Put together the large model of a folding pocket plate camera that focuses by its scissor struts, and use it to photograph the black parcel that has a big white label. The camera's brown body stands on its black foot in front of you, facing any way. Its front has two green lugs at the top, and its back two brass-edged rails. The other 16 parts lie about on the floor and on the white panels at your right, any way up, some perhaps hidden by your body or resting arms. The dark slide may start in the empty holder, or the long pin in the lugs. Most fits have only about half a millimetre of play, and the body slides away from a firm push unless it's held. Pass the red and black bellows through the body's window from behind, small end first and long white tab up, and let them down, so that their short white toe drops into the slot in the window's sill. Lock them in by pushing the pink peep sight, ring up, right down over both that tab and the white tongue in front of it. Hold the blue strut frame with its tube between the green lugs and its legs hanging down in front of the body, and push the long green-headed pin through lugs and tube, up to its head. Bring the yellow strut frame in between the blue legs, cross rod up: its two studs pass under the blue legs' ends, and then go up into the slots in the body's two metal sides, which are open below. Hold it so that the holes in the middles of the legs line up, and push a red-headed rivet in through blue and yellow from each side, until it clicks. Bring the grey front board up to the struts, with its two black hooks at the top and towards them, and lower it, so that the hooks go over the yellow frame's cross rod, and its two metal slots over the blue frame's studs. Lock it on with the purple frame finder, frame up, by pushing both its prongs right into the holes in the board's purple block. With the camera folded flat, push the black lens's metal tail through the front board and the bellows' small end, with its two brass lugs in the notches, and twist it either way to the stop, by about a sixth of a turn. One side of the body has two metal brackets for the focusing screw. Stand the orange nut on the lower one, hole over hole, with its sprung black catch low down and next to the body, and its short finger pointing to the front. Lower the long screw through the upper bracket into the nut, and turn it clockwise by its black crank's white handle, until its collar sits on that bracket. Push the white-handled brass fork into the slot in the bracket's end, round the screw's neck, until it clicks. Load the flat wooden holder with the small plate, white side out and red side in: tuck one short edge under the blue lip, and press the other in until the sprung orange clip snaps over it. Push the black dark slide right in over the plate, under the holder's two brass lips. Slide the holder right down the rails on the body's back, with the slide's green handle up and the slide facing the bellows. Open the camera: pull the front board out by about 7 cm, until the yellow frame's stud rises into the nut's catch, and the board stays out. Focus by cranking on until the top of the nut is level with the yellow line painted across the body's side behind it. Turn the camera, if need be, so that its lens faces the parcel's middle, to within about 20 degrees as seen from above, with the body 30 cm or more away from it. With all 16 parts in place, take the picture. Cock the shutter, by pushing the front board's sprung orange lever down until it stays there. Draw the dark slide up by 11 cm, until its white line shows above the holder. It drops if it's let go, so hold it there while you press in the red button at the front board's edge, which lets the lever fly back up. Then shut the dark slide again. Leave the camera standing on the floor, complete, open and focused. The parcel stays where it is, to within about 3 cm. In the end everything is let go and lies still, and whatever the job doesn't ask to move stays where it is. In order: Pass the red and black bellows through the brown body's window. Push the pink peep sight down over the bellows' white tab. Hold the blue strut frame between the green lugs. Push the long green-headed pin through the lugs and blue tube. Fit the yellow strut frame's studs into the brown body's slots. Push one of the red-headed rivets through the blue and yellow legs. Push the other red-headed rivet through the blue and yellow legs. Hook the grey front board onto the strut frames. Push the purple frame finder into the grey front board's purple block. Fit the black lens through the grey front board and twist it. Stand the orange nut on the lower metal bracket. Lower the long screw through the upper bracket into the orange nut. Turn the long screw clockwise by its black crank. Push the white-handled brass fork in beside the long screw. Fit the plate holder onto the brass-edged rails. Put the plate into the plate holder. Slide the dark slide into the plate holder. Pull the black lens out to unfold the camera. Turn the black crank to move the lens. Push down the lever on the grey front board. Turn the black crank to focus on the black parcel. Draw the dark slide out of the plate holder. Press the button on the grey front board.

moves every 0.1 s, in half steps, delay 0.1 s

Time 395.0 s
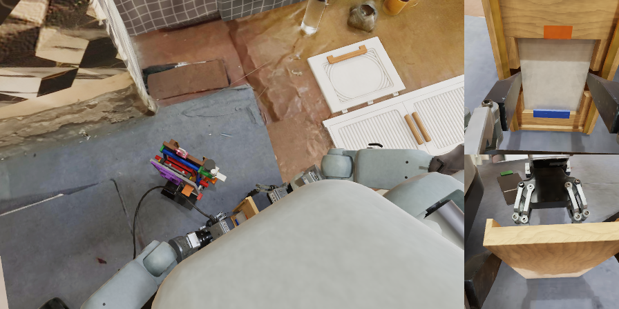C573 R510767280421547462456500590095e624665289 L507784281576554536543501410060e410680199

hold
L500502500502500501514
L500502500502500501506
hold
L506494502
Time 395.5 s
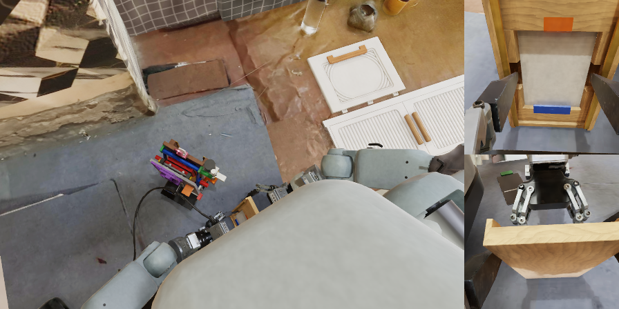C573 R510767280421547462456500590095e624665289 L506786281575554537543501410066e410680199

L506494502
L506494502
L482488491
L459480479
L441480469503508503500
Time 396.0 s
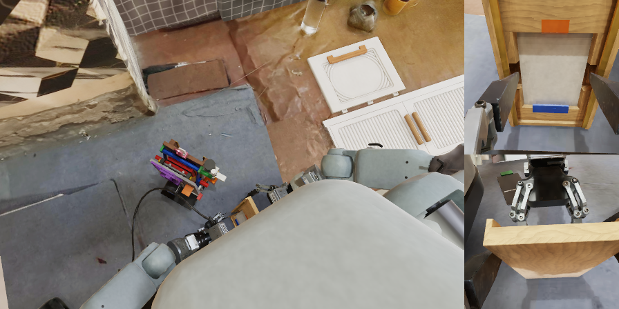C573 R510767280421547462456500590095e624665289 L503784278576554536543501410065e408678198

L441478469507514505500
L461482484506510502500
L472492480508516506500
L475494472513528510500
L463498470515532511491
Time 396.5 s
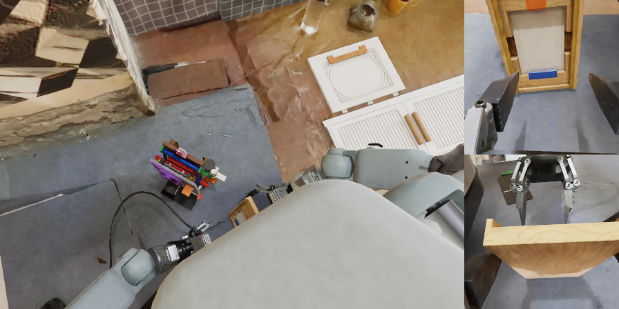C573 R510767280421547462456500590095e624665289 L493782270578556528527510404065e402672195

L464496472515532511491
L463500470514530512493
L463498470514530512500
L465498469515532511500
L467496469515532511500e492488499
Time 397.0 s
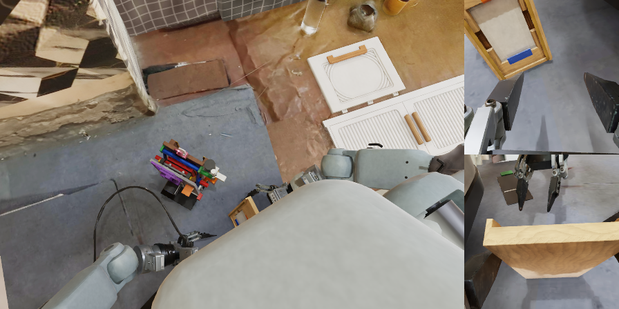C573 R510767280421547462456500590095e624665289 L484782261578561513497524403056e398667196

L465498469513532510500e492488499
L466496473515532511500
L466498473515532511500
L466496471515532511500
L466496471515532511500
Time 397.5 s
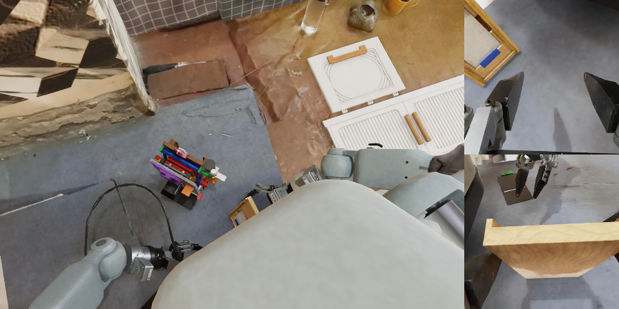C573 R510767280421547462456500590095e624665289 L475783251572569498465534413056e396663196

L468494472515532511500
L469494470515532511500
L471494471516532509500e482472508
L471494471516532509500e480468511
L468496467515532511500
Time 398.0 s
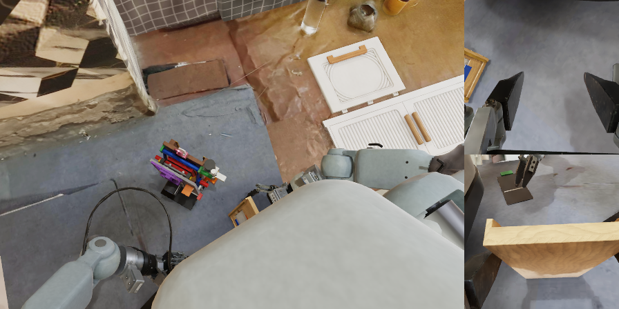C573 R510767280421547462456500590095e624665289 L466783243563577487438540433056e392657196

L470496468513532510500
L472494469513532510500
L471494471516532509500
L472494467516532509500e483464506
L472494467513532510500e484464508
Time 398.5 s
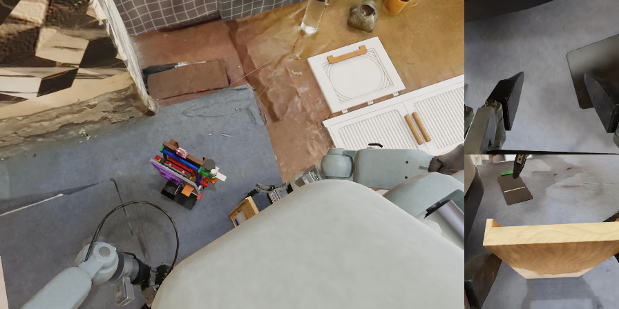C573 R510767280421547462456500590095e624665289 L457783233550585481417540460056e389651195

L470494468513532510500
L470496468515532511500
L472496467515532511500
L476494469514532508500e486464507
L474494468514532508500e486460514
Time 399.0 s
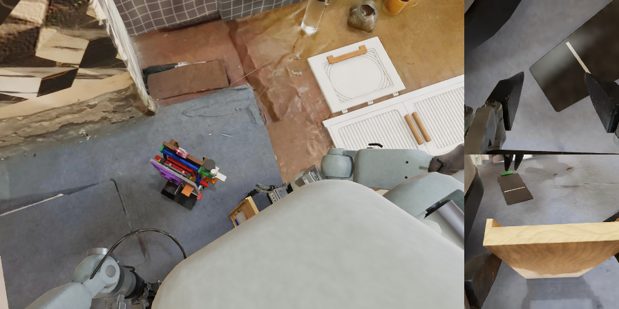C573 R510767280421547462456500590095e624665289 L449783225535592480406534491056e387644193

L469496466513534510500
L471496464513532510500
L472496467515530511500
L475496466513530510500e494470493
L475496466513532510500e494470500
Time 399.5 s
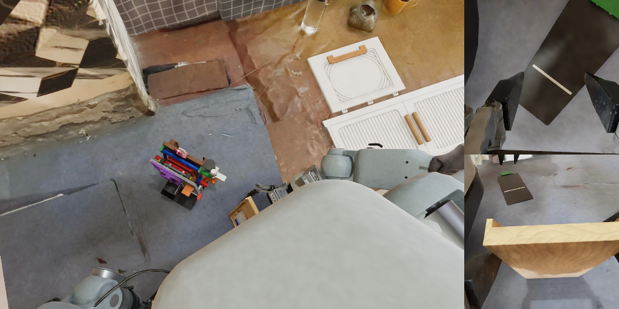C573 R510767280421547462456500590095e624665289 L440784215520597485406523524056e385636191

L470496468515534511500
L471496464513532510500
L472498463513530510500
L473498470513528510500
L479496472510524508500e499482493
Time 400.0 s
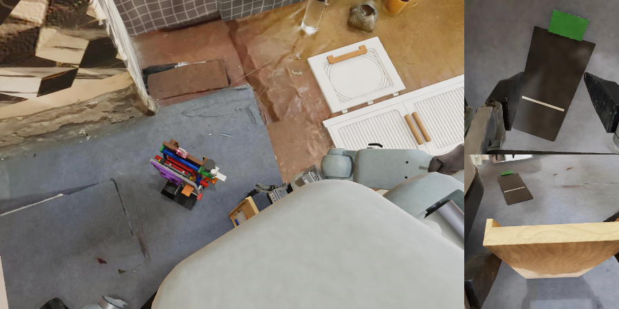C573 R510767280421547462456500590095e624665289 L431784207506600494416508553056e384631188

L484496481508518506500e498486499
L491498490506510502500
L490498492503508503500
L487498495505510504500
L489498491505510504500
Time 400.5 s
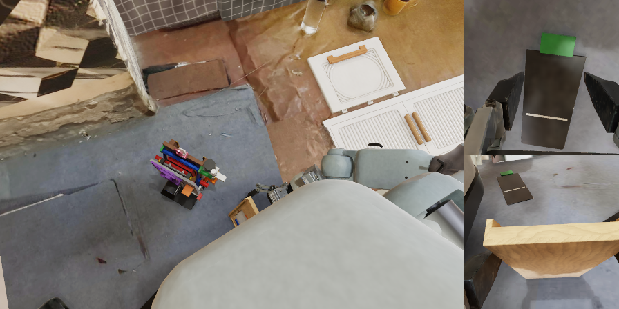C573 R510767280421547462456500590095e624665289 L428784203502600498423502564056e384629186

L490500492505510504500
L492498494506510502500
L490498492506508502500
L492498493
Le498498510
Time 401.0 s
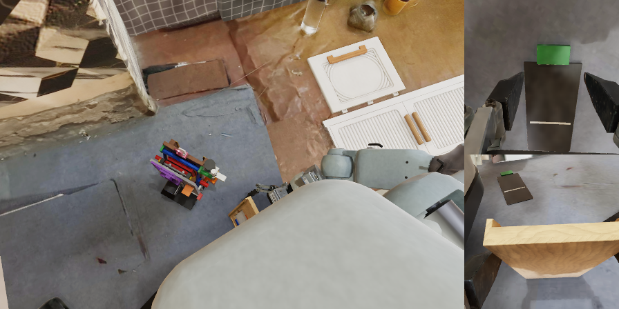C573 R510767280421547462456500590095e624665289 L426783200500600502428498569056e384628184

L498500506e497500512
L498500506
L498500506
L498500506
L498500506
L498500506
L498500506
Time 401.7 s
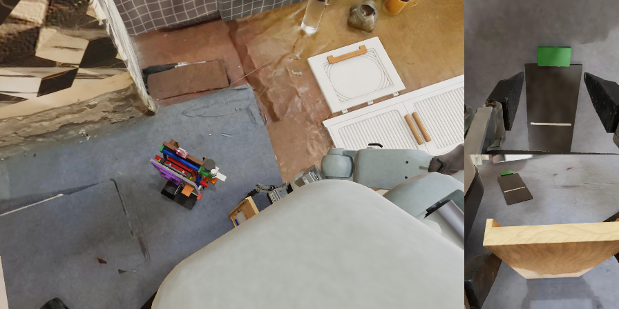C573 R510767280421547462456500590095e624665289 L426783200500600502428498569056e384628186

hold
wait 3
L498530499
L496560498499502502500
L496546494
L497540492
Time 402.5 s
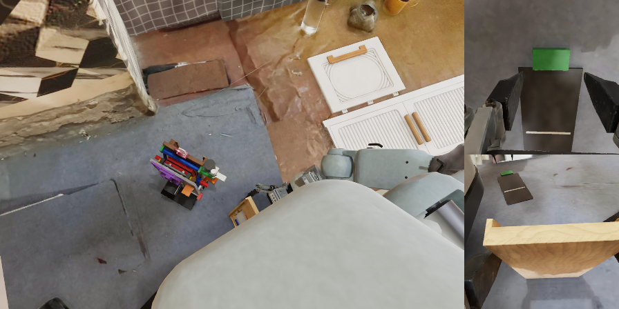C573 R510767280421547462456500590095e624665289 L426791201498600503429497570056e384634192

L500548496
L497548497
L496538494
L498522495
L499510497
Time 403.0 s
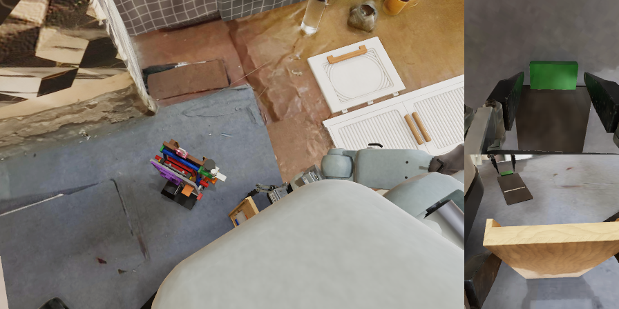C573 R510767280421547462456500590095e624665289 L425800201498600502428497570056e386642197

L501504498500500500475
L501502498500500500475
L503500499500500500483
L503500499500500500489
L503500499500500500489
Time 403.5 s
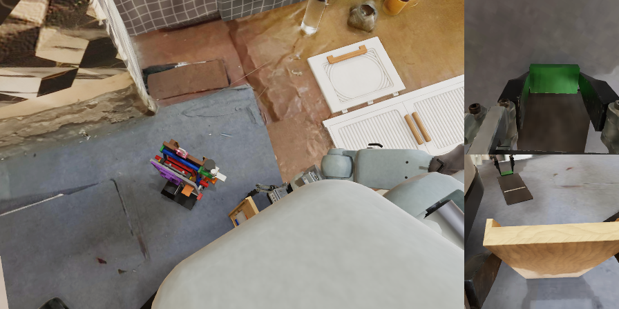C573 R510767280421547462456500590095e624665289 L425801200498600502428497570044e386642198

L503500499498500499489
hold
hold
L503472499
L503442499
L504414500
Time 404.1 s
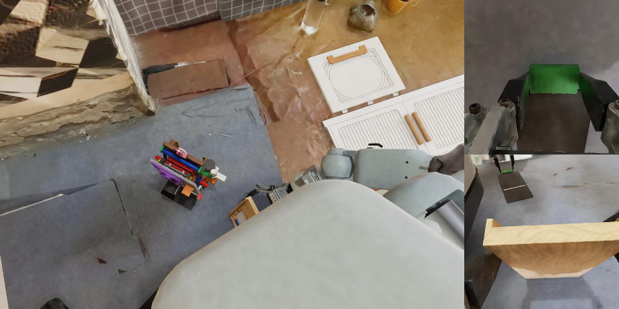C573 R510767280421547462456500590095e624665289 L424796200497600501429497570044e385638195

L508402501
L511438505
L513480505
L506498500
hold
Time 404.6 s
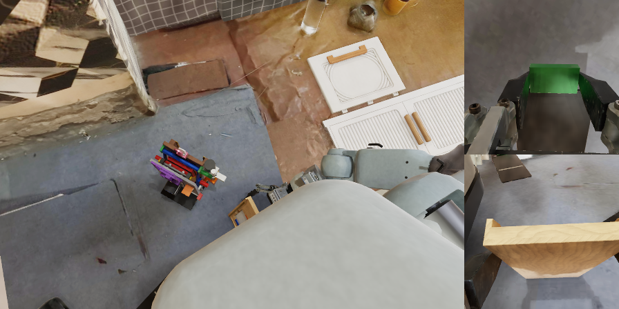C573 R510767280421547462456500590095e624665289 L425784201498600502428497570044e384627186

hold
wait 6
L527476520493486495490
L553452539485474489490
L566440566486472486490
L563440567486472486490
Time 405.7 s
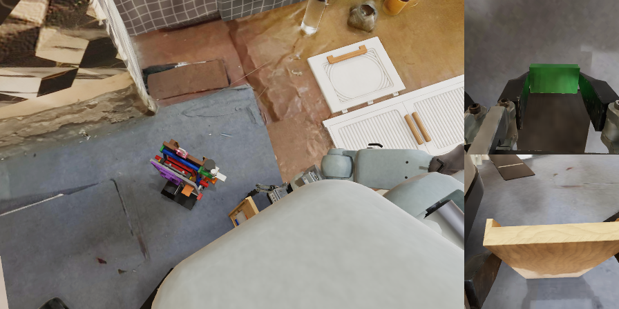C573 R510767280421547462456500590095e624665289 L434776205505599491419509557044e384626188

L563442563486472488490
L563442563486472488490e490492552
L563444563486472488490e489488563
L556444559485474489490
L556444558486472488490
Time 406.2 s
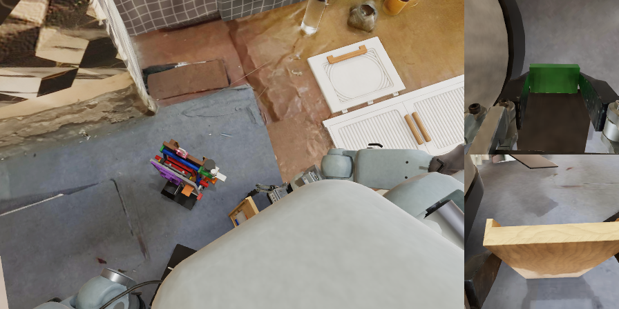C573 R510767280421547462456500590095e624665289 L451761217522595478408527529044e382624198

L557444560486472488490
L558444558483472489490e496478572
L557444560485474489490e497470581
L548446556485474489490
L552448554483472489490
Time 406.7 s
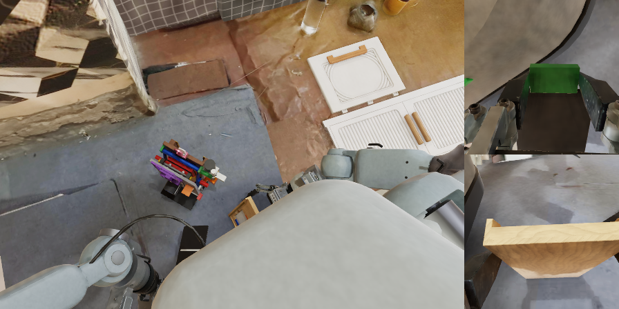C573 R510767280420547462456500590095e624665289 L469746230541587472409542498044e382620212

L553448556485472489490e508466566
L555448557485472489490e511460569
L552448552482472491490
L552448554482472491490
L553448554485472489490
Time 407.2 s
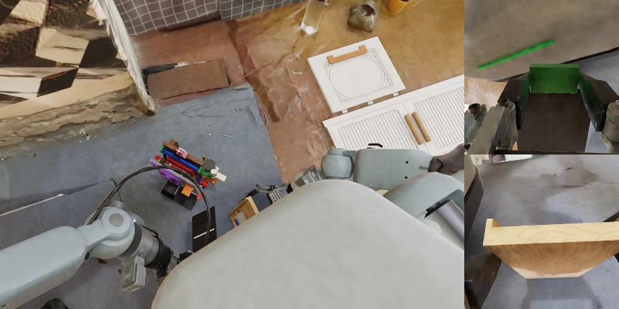C573 R510767280420547462456500590095e624665289 L485731243558576471419548466044e384614225

L555448557485472489490
L558446554483472489490e512482535
L557446556485472489490
L558446554485472489490
L559444552484472487490
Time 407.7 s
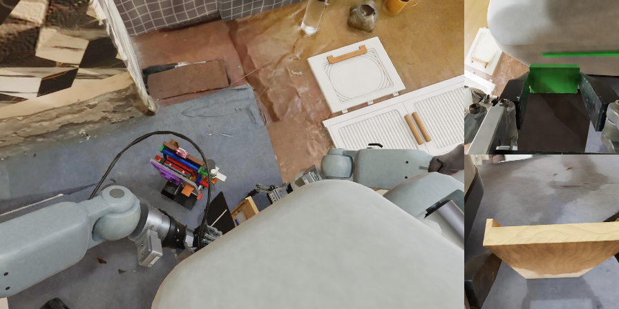C573 R510767280420547462456500590095e624665289 L500716257573565478438548438044e386611232

L562444549484472487490
L562444549484472487490
L564440550484472487490e501516507
L562442549484472487490e500522504
L565440546483472484490
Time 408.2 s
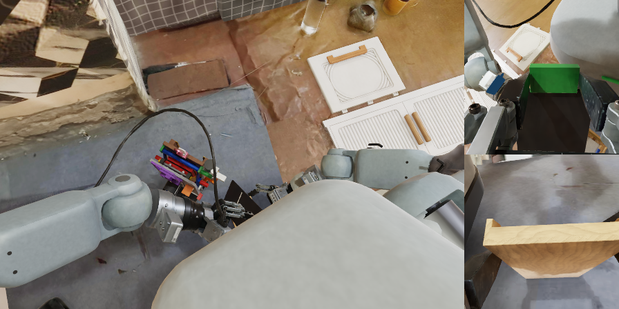C573 R510767280420547462456500590095e624665289 L516702270584553490464542416044e387611237

L565440546482472486490
L549456533487478490490
L534472523490484492490
L527480520490484492490e498526499
L528480520490484492490e499528497
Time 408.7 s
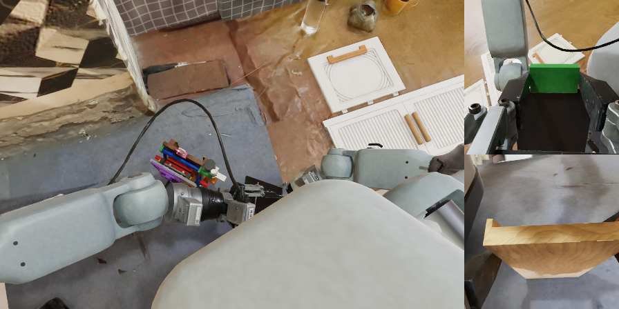C573 R510767280420547462456500590095e624665289 L527692279589545503486533407044e388615238

L520490521486478488490
L511504522485474485490
L495522517482472486490
L488532513481472488490
L482542512481472488490
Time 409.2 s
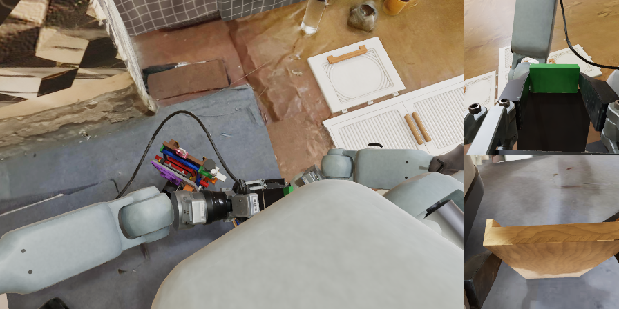C573 R510767280420547462456500590095e624665289 L529694285592536518512520403044e387624234

L479544509482472486490
L484532507489482491490
L488528504490486494490
L487524510490484494490
L484528507490484494490e499532471
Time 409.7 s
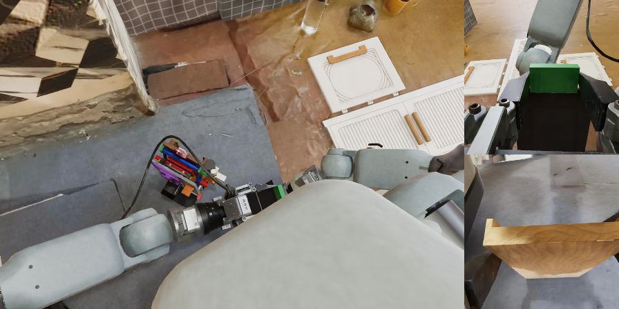C573 R510767280420547462456500590095e624665289 L525702287590531531530507405044e386632228

L489522506492486494490e500528474
L493512506495492496490
L500508506497496497490
L501510509
L503514508499496497490
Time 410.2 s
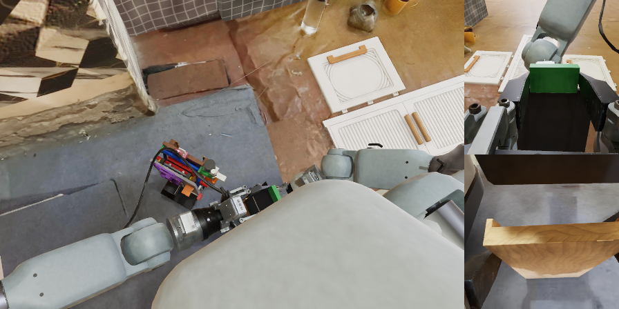C573 R510767280420547462456500590095e624665289 L524706288589530535536502407044e386636225

L505512509499494497490
L504514506496496498490
L503508503
L501502503
hold
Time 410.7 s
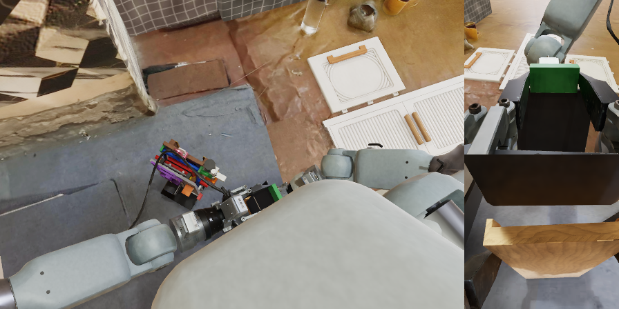C573 R510767280420547462456500590095e624665289 L524708289588530537539500408044e387639226

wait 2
L504502502502498501490
L506506502503498503490
L508508501503498503490
L510506502503498503490
L507504499
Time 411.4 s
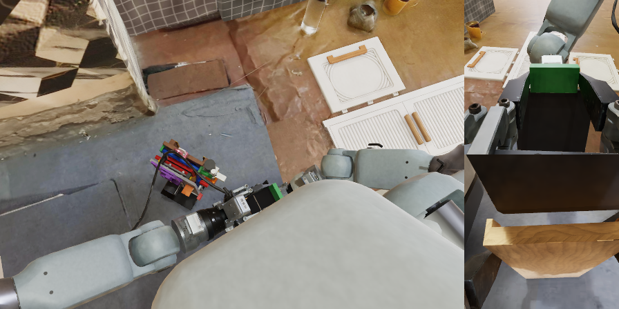C573 R510767280420547462456500590095e624665289 L525710290586532540541503409044e388640227

L503498497
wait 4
L503504503
L505506504
L506508507498498499490
L505510509
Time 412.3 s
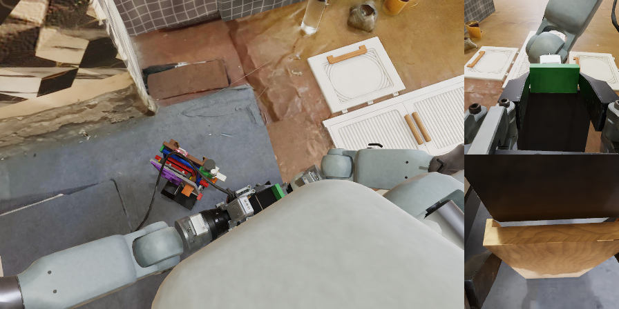C573 R510767280420547462456500590095e624665289 L526711290586531540541502409044e388641228

L505512504
L501512503
L497510501
L497512501
L497514501499500502490
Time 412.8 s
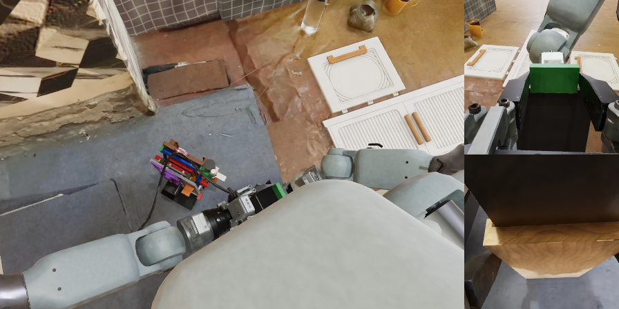C573 R510767280420547462456500590095e624665289 L527713290586531540542502409044e389642229

L498518499
L498512499
L496512498
L498514499499500502490
L496518498
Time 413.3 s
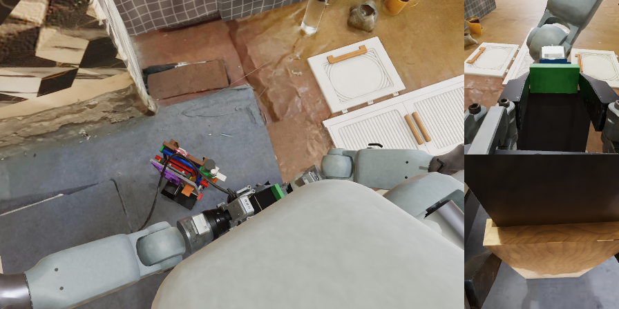C573 R510767280420547462456500590095e624665289 L526716290586532540542502409044e389643229

L496518498
L498514499
L500508500
hold
hold
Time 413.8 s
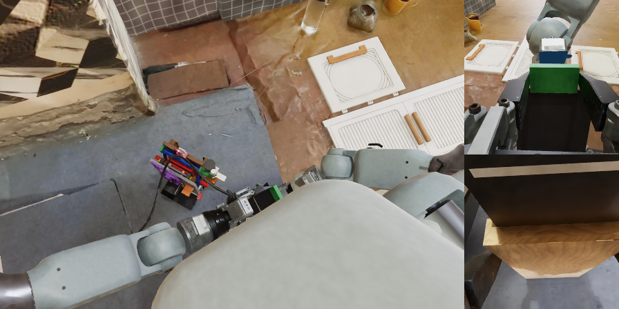C573 R510767280420547462456500590095e624665289 L526718290585533540542502409044e390645229

hold
L496514498
L495524496501500503490
L492536494
L490538494
L487544495
L485550494
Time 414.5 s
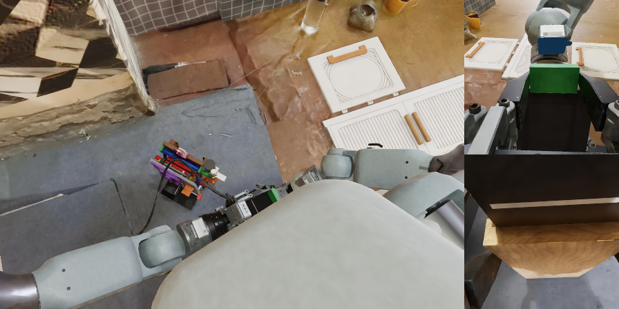C573 R510767280421547462456500590095e624665289 L525723289586531540542504409044e391647229

L480560492
L481556492
L485546494
L485544494e506524485
L485548494e507524483
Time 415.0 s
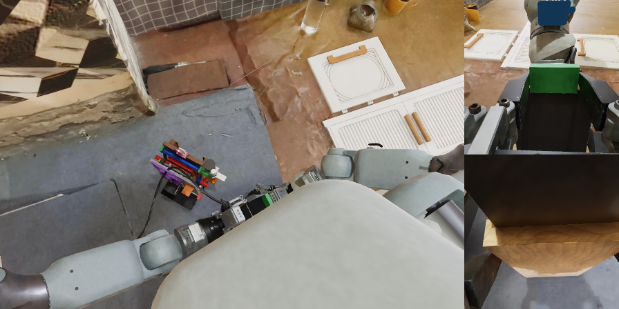C573 R510767280421547462456500590095e624665289 L522735288586532540542503409044e393652228

L483552493
L481554492
L487536495
L491528496
L493520497
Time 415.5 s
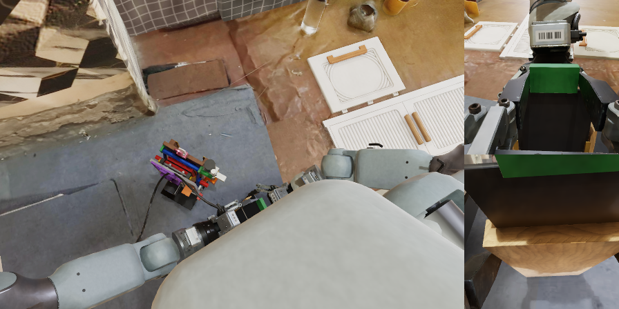C573 R510767280421547462456500590095e624665289 L519745286585533541542503409044e394656226

L494514498
L494516498
L494518498e502512484
L494516498e503514482
L494518498
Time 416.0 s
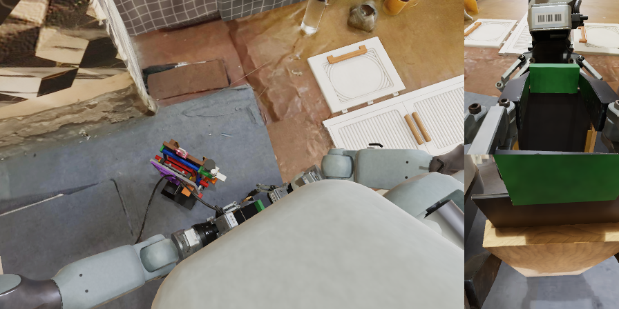C573 R510767280421547462456500590095e624665289 L518747286585533540542503409044e395658225

L493518497
L494512498
hold
hold
hold
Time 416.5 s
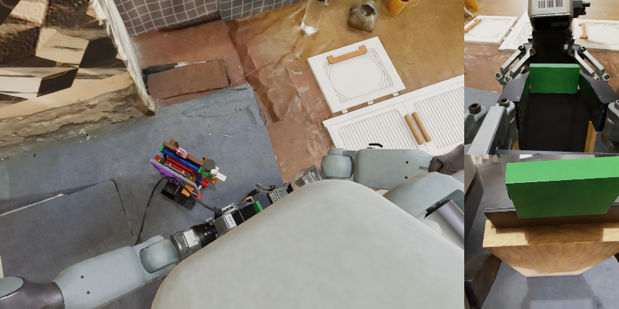C573 R510767280421547462456500590095e624665289 L517750286585534540542503409044e396660224

hold
L498504499
L498508499
L496512498
L496512498
L496514498
L496512498
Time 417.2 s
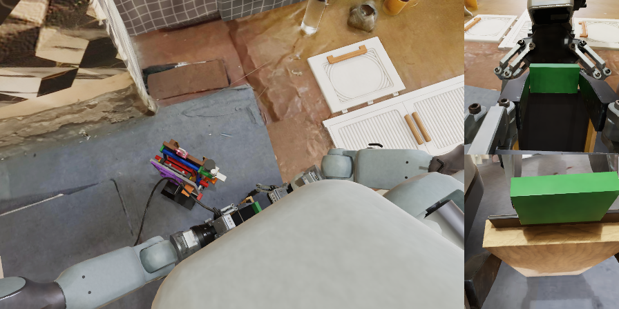C573 R510767280421547462456500590095e624665289 L516752285585533540542503409044e396661224

L496514498e502512484
L496514498e504514480
L496510498
L496508498
hold
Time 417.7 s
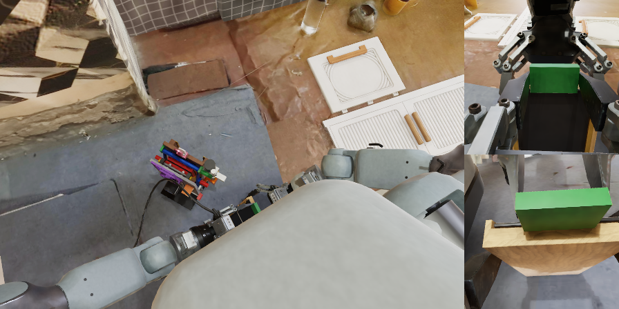C573 R510767280421547462456500590095e624665289 L516754285585533540542503409044e397663222

hold
L500502500499500502514
L500500500499500502510
L502498501500500500507
L501496503
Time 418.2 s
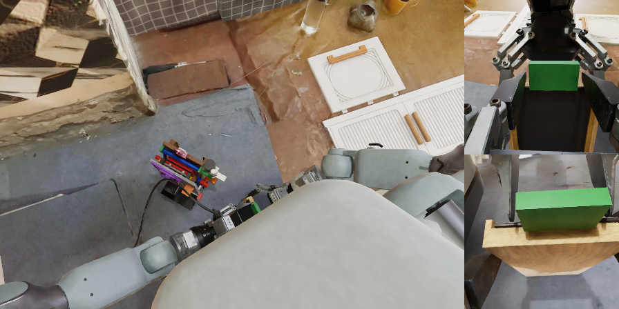C573 R510767280421547462456500590095e624665289 L516754285585534540542503409053e396662221

L478488491
L458480481
L438480481498498499500
L435480484494494498500e475470440
L431484489494492498500e478474433
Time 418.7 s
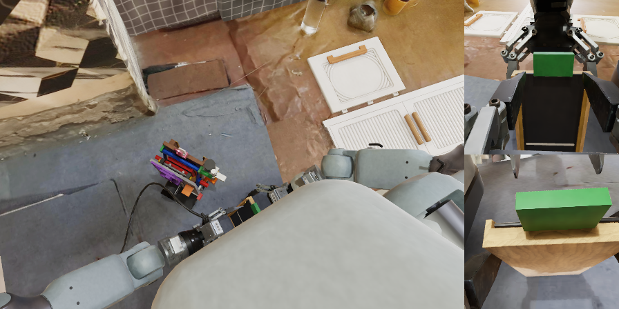C573 R510767280421547462456500590095e625664289 L505751281585535541543501410053e393657215

R503484503501498498490 L432488498491488496500
R507466509 L431490506489486495500
R512452513501494498490 L428492507489484495500
R500462511 L454496507494490500500e495488465
R497456523504494502490 L452498506494490500500e496490462
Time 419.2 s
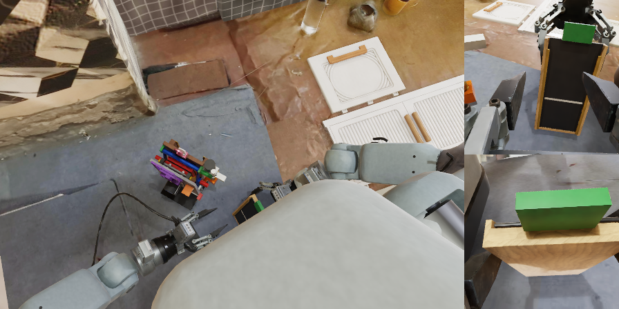C573 R513762282423550460454501589095e627659292 L488750280581537546552492415053e389651204

R503446536504492500490 L441494508489486495500
R504438549504490500490e511466520 L424498506487484495500
R496458531504494502490e505482509 L452500506494490500500
R497458529504494502490 L449498509494490500500e499490470
R505450535503490499490 L438494509491486496500e500488463
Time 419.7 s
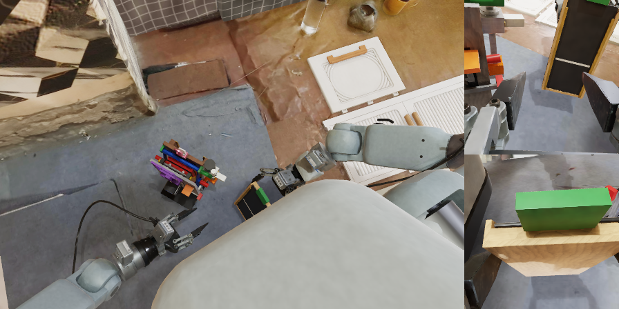C573 R515753288428553456448500585095e628653296 L476749281577538551560482422053e388647196

R505440552507488499490 L423498509488482497500
R498458536506492500490 L454500503492490499500
R496458531504492500490 L453498504494492498500
R497450533503490499490 L436496508491486496500
R495440550505490498490 L418500510487482499500
